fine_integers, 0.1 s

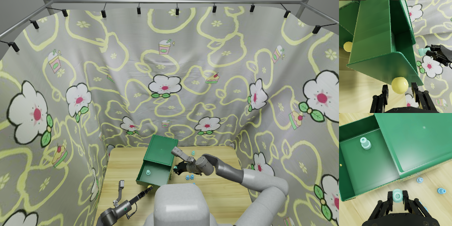R 385 -17 265, 35 51 -79, 82 -57 -1, 18. L 289 143 192, 61 -76 -21, -10 -33 94, 45. Camera -81 47 1257, 68 -3 -73, -3 -100 1
38508,-1689,26469,-24062,-12519,-8186,1812,28926,14276,19247,17991,3554,6880,4539

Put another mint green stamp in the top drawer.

38038,1912,27612,-24120,-12542,-8121,0,28924,14285,19251,17998,3559,6898,4640
